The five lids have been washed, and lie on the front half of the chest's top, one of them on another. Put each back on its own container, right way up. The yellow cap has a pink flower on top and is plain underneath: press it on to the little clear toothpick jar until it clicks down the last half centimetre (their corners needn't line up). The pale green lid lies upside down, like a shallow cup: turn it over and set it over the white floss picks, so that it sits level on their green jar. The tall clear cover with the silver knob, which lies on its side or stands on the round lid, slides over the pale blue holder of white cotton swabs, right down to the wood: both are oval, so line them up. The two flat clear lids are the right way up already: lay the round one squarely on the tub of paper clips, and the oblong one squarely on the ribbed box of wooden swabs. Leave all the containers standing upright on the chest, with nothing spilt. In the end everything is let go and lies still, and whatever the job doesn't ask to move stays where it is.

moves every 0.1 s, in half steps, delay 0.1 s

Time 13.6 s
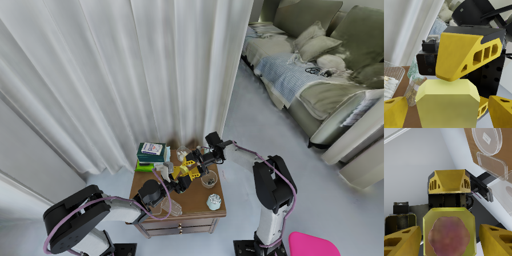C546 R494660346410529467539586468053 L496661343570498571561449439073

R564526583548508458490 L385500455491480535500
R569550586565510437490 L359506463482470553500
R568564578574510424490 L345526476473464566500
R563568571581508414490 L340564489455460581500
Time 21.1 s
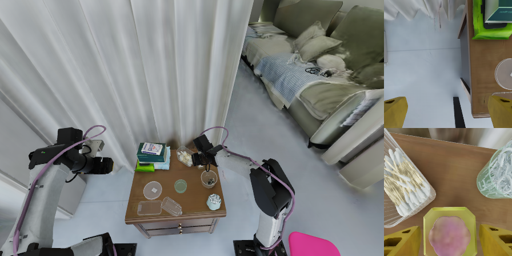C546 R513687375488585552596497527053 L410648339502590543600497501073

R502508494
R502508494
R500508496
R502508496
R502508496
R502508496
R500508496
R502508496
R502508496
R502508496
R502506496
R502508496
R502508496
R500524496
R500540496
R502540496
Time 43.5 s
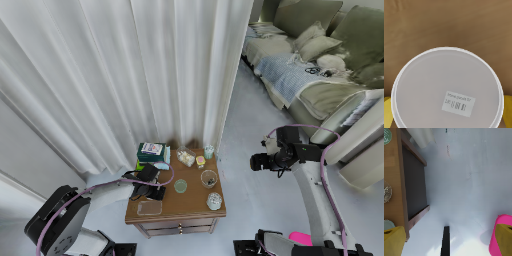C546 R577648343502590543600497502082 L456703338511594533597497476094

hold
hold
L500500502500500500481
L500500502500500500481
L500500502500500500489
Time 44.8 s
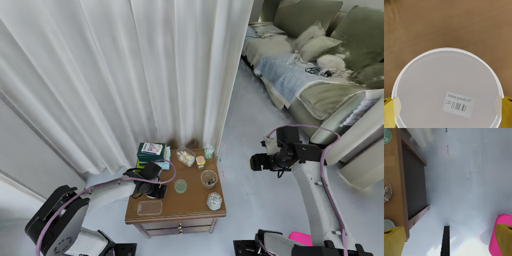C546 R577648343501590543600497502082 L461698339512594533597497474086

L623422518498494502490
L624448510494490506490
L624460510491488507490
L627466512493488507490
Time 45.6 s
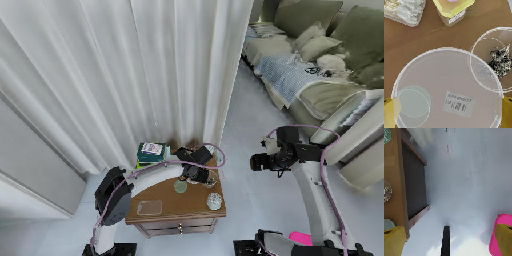C546 R577648343501591542600497502082 L512681349516593534596493472086

L590530509495490512490
L546542500495492512490
L514544497497492512490
L489528493497494512490
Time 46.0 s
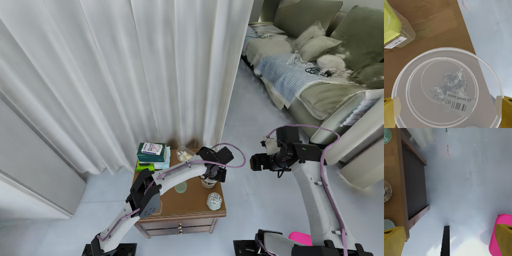C546 R577648343501591542600497502082 L530686351515593533596494473086

L490510499501494508490
L490502501502496506490
L492500501502496504490
L492502503
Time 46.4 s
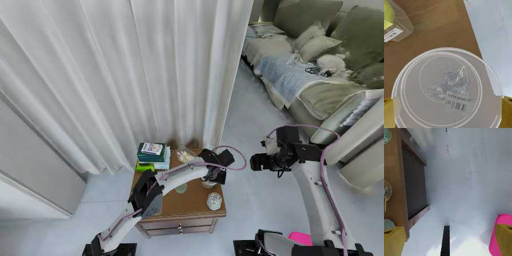C546 R577648343501591542600497502082 L530688350513594532596496474086

L492502501
L492502501
L494502500
L496502500
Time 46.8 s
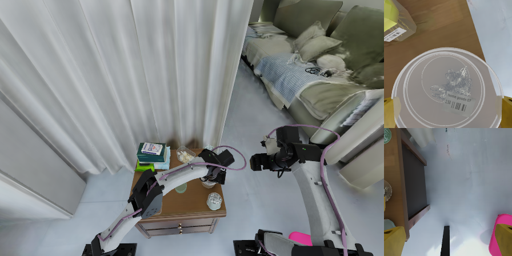C546 R577648343501591542600497502082 L529688350512594533597497475086

L500500500
hold
hold
hold
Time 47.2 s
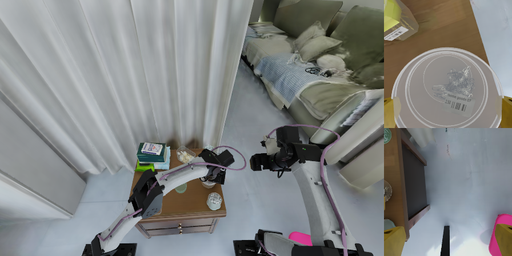C546 R577648343501591542600497502082 L529688350511594533597498476086

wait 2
L502504500
L500512500
L500518500
L500524500
L498524498
L498522498
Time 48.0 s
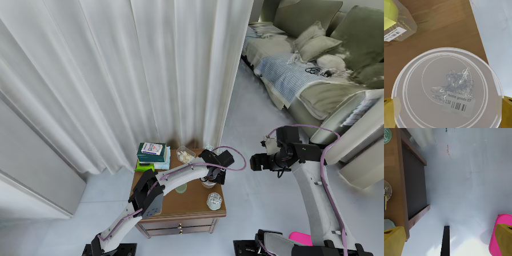C546 R577648343501591542600497502082 L529689351511594533597497476086

L500516498
L500512498
L498510500
L498510500
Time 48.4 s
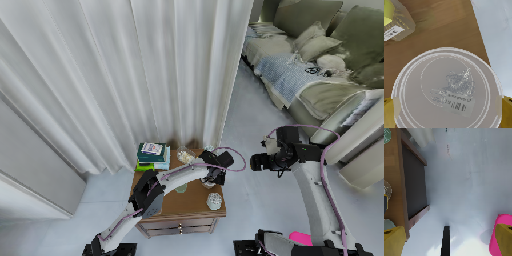C546 R577648343501591542600497502082 L529691351511594533597497476086

L498510498
L498510496
L496508498
L496508498
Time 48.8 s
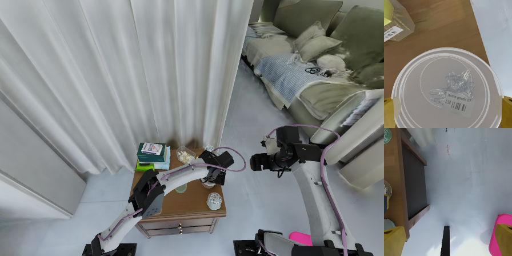C546 R577648343501591542600497502082 L529691351511594533597497475086

L496508498
L498508496
L498508496
L498508496
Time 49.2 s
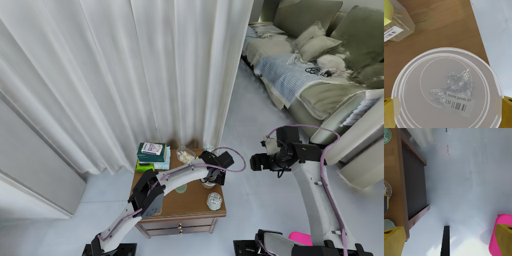C546 R577648343501591542600497502082 L529691351512593534597497475086

L498508498
L498500498
L498494500
L496494500
L494494502
L494496502
L494498500
L494500500
L494500500
L494500502
L494500502
L494500500
L494500500
L494500500
L494500500
L496500500
L496500500
L496500500
L496500500
L496500500
L496500500
L496500500
L496496500
L498490500
L498486502
L496484502
L498484500
L502484498
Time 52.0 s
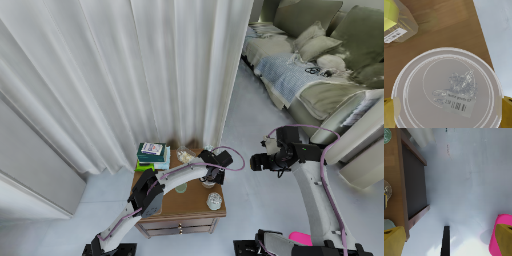C546 R577648343501591542600497502082 L528691351511594533597497475086

L504484496
L504484496
L504484496
L504484496
L506486496
L508486499
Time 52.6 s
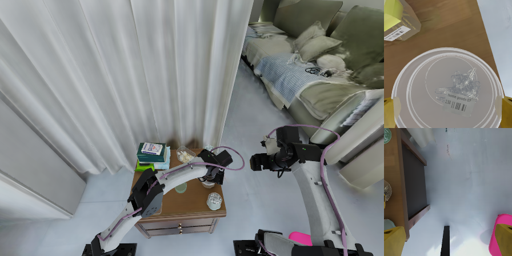C546 R577648343501591542600497502082 L527691351510594532597498476086

L510488501504500496490
L512488501506500494490
L514490503506500494490
L512490505506500494490
L509490507504500496490
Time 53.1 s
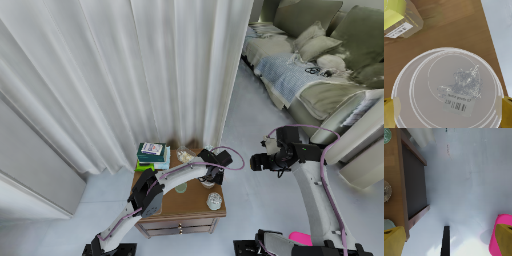C546 R577648343501591542600497502082 L527690351509594532597499476086

L507490507504500496490
L506490504
L504492504
L504492502
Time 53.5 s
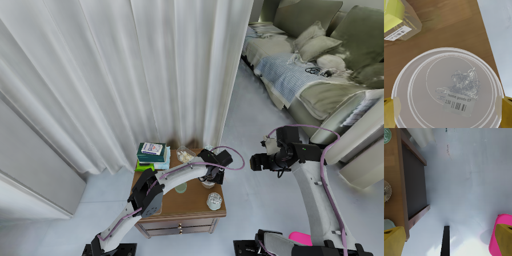C546 R577648343501591542600497502082 L528690351510594532597498476086

L502494502
L500494500
L500494500
L500494500
L500494500
L500494500
L500496500
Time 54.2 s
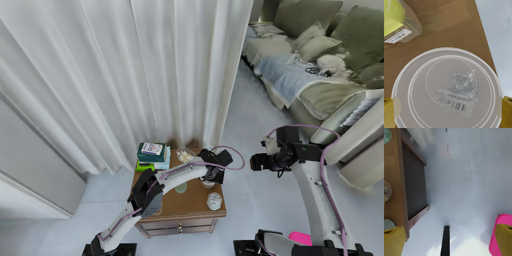C546 R577648343501591542600497502082 L528690352510594533597498476086

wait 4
L500502498
hold
L502504496
L502506496
L502508496
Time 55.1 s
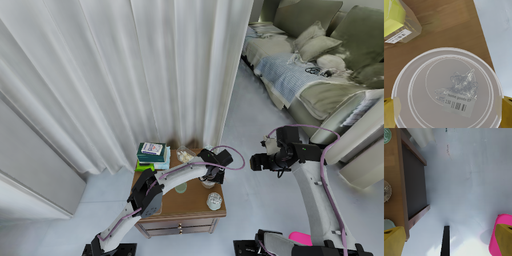C546 R577648343501591542600497502082 L528689351511594533597498476086

L502510498
L500512500
L500514500
L498514500
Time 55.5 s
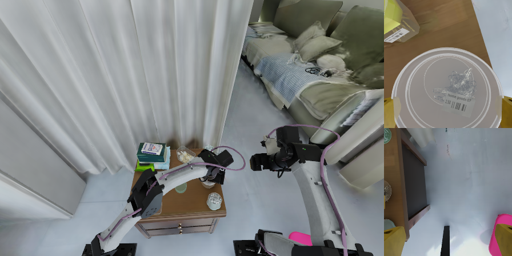C546 R577648343501591542600497502082 L528689351511594534597497475086

L498516500
L496516498
L496516498
L494516498
L494516498
L494516498
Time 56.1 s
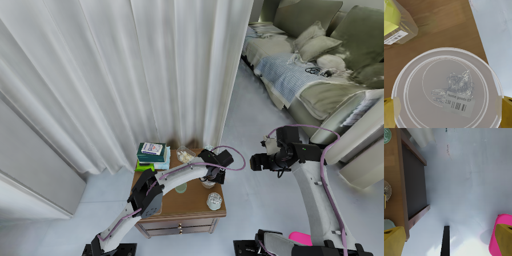C546 R577648343501591542600497502082 L529689351512593534597497475086

L496510498
L498508500
L498506500
L498506500
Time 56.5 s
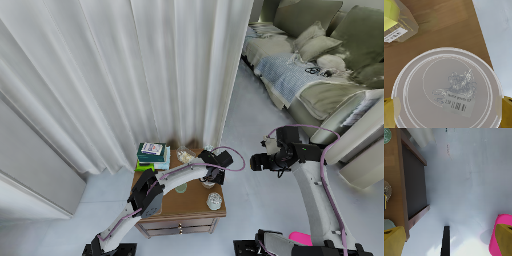C546 R577648343501591542600497502082 L528690351511594534597497475086

L498504500
hold
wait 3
L500502500500500500514
L500502500500500500510
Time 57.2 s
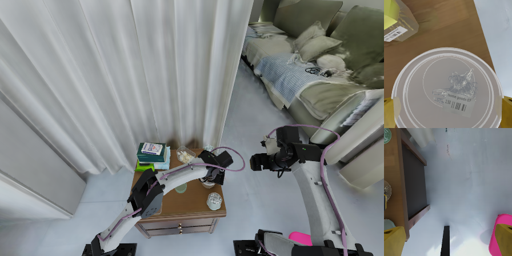C546 R577648343501591542600497502082 L528691351511594534597498476086

L500502500500500500508
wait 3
L490482497498502502500
L480464494496504502500
L435450483483512507500
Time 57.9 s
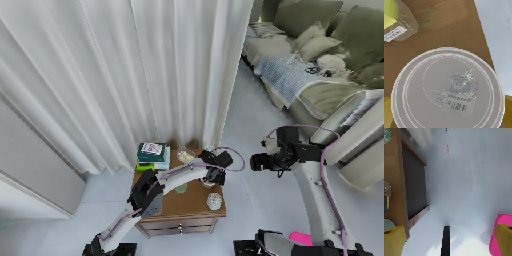C546 R577648343501591542600497502082 L528691351510594533597498476094

L396436472471522510500
L354452464461530513500
L339478461455536514500
L355530454455538514500
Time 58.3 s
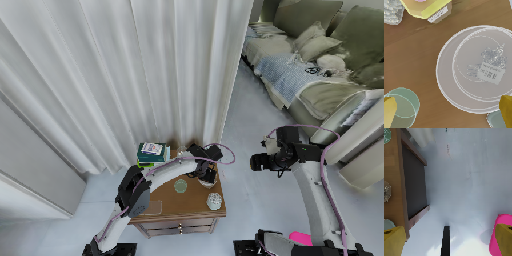C546 R577648343501591542600497502082 L512684348507597523595500469094

L384566451455538510500
L435576459465532505500
L476564472478524496500
L507532491491516491500
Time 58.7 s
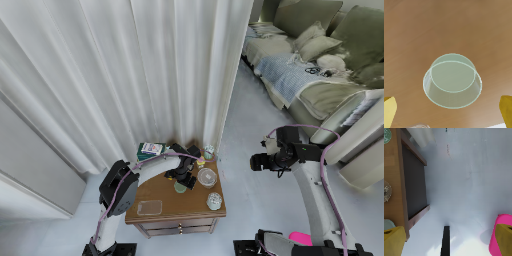C546 R577648343501591542600497502082 L491693343498600503591503458094

L514514497495510490500
L512502497495506492500
L508502495494504494500
L505502492492504495500
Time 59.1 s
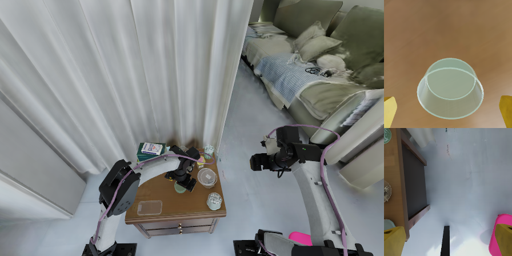C546 R577648343501591542600497502082 L491695343501600503589500454094

L503502490492504497500
L501502492494502498500
L500502494
hold
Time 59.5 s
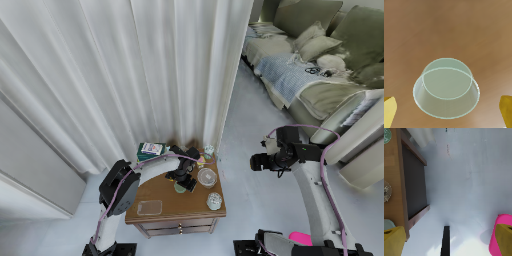C546 R577648343501591542600497502082 L492695342503600501588498452094

hold
hold
hold
L496514500
L496526502
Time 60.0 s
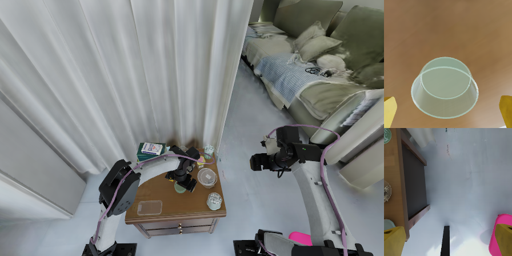C546 R577648343501591542600497502082 L492695342503600500588497452094

L496534502
L500536506
L504526506
L506518506
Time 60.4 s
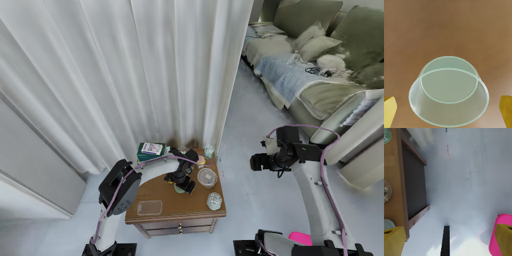C546 R577648343501591542600497502082 L490699341503600500588497453094

L504514504
L502514502
L500514500
L500514500
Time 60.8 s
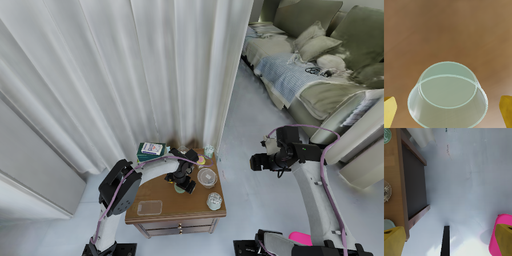C546 R577648343501591542600497502082 L491699342504600501588497453094

L498512500
L498508500
L500504500
hold
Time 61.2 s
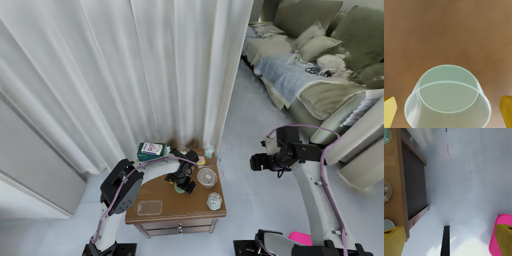C546 R577648343501591542600497502082 L491701342503600500588497453094

hold
L500500500498500500460
L500498500498500500460
L502498500498500500476
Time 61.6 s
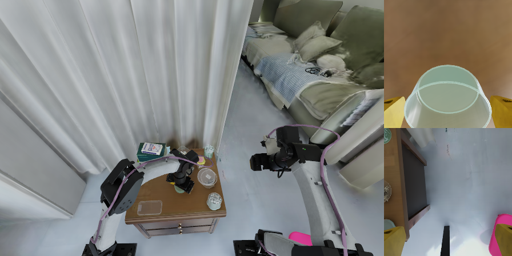C546 R577648343501591542600497502082 L491701341503600500588497453070

L502498502500500498488
L502498502500500498488
L502498502500500500488
R488504505501500510500 L504480504504498494490
R475508510500500520500 L507464509509498487490
R442516525497500544500 L519434518525492462490
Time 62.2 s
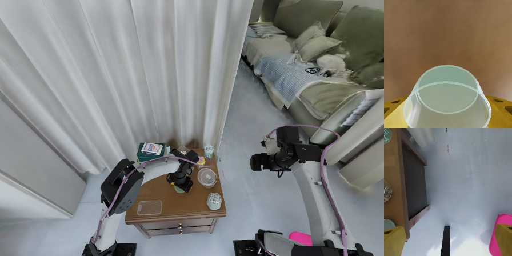C546 R576648343500590543600498502082 L491701341503600499588497453064

R413526539493500566500 L530404524539488439490
R386532551485502585500 L545378536555486414490
R369532554480502597500 L566364551566484397490
R357528553472500602500 L581370563573488387490
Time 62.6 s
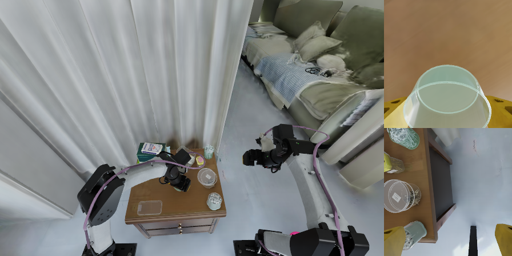C546 R567651349476589538597526500082 L491692342526596514588483456064

R350524550466498604500 L587372565575492384490
R346518546458496603500 L591366569580500380490
R348514540452494601500 L591348571586504378490
R349510536446492596508 L587332569588508383490
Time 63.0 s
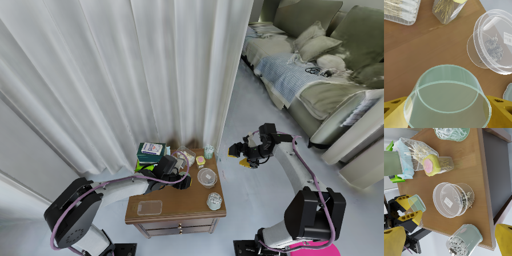C546 R548657358438575523575565489082 L497685346562568539577458452064

R349504532443488592508 L581326563589512385490
R360494525445486582505 L567348545578512404490
R372482522450486572500 L550366530567512419490
R399472510464490555500 L531378514553510440490
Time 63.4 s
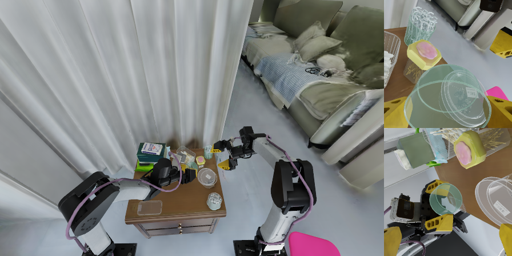C546 R527664364413549500547583468090 L506676355581528551557447438064

R422468500475492542500 L518388501540508457490
R452468496486496529500 L506404494529506468490
R474480494490496521500 L503428492522504478490
R487488491491498513500 L501444492515502483490
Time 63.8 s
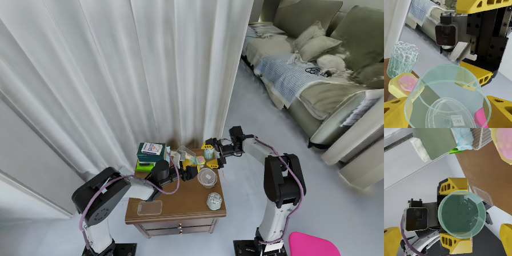C546 R517662366406534494533586460090 L508668356586507551547448429064

R491490489493496511500 L500454494513502487490
R491494485493496509500 L498462494511502489490
R491494485495496510500 L498468494509502491490
R493496487495496508500 L498474494506500494490
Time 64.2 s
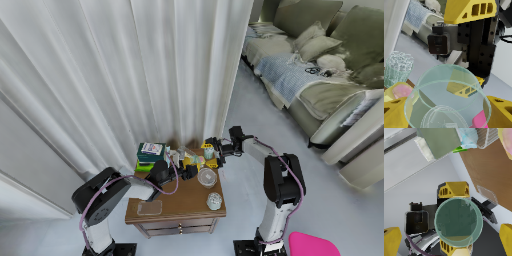C546 R516661366405531494530586459090 L508665356586501551544449426064

R495494492498496504500 L498482498
R496494496 L500486498
R498496498 L500494500
hold
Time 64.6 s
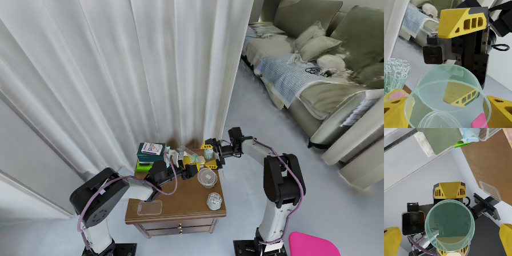C546 R516661365404528492529586457090 L508662355586498550543449425064

L500504500
L500504500
L500504500
L500504500
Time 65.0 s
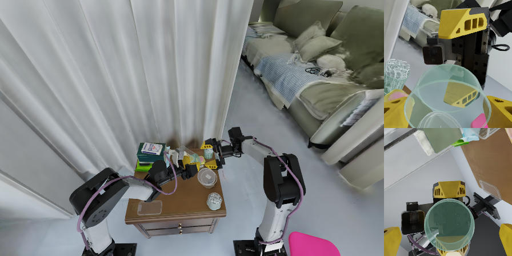C546 R516660365404528491529586457090 L508662355586498550543449425064

L500504500
L500504500
L500504500
L500504500
hold
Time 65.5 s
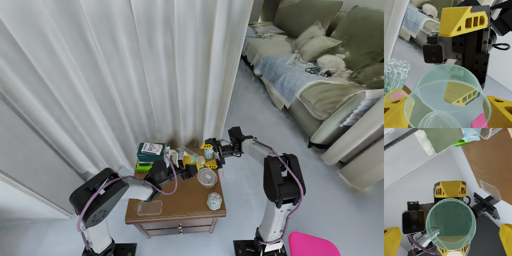C546 R515660365404528491529586458090 L508662355586498550543449425064

hold
hold
hold
hold
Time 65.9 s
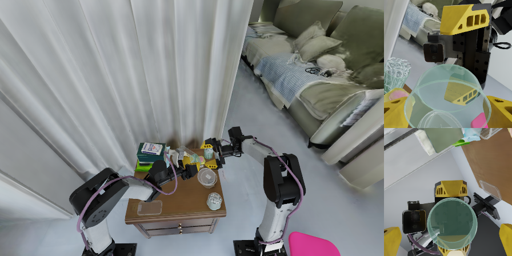C546 R515660365404528491529586458090 L508662355586499550543449425064

R490504495
R481506490
R466506479
R456506470500500500500
R462494475
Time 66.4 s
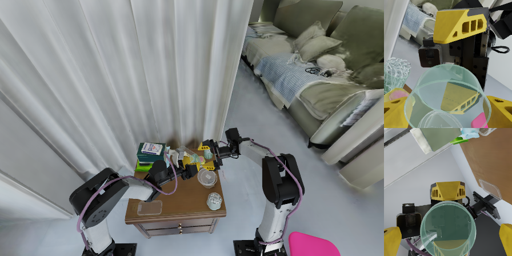C546 R511663362405528489530585456090 L508662355586499551543449425064

R469480486508502503500
R486478497510506503500
R498482502508506501500
R502486502506506500500
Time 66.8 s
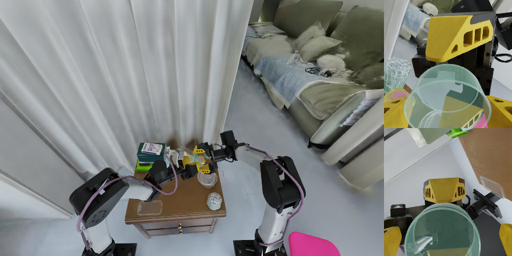C546 R506663359405527488530585457090 L508662355586499551543449425064

R504486500506504498500
R504486498506504498500
R504486498506504498500
R504488496
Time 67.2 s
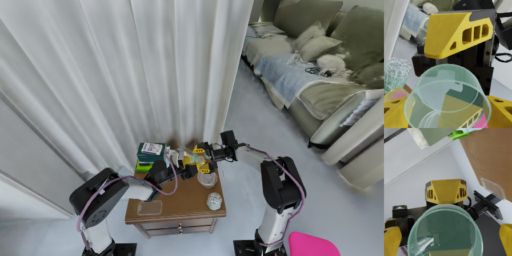C546 R506662360405528489530585457090 L508662355586499551543449425064

R502494498
hold
R502504500
hold
